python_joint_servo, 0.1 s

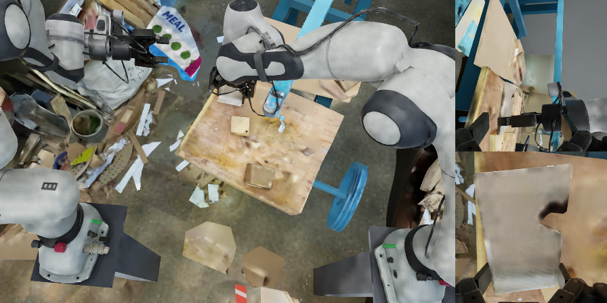R joints 43 45 5 -86 7 125 58, 447 61 49, -16 4 -99, -26 -96 0, 81. L joints 7 26 -2 -128 -87 101 63, 531 262 158, 14 -97 -18, 3 -18 98, 88. Camera -157 29 1057, 38 3 -92, 8 -100 1
right.servo_j([0.754, 0.777, 0.088, -1.498, 0.123, 2.189, 1.016])
right.gripper.move(0.081)
left.servo_j([0.122, 0.448, -0.043, -2.233, -1.521, 1.770, 1.094])
left.gripper.move(0.088)

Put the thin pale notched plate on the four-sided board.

right.servo_j([0.747, 0.760, 0.091, -1.509, 0.126, 2.174, 1.012])
right.gripper.move(0.041)
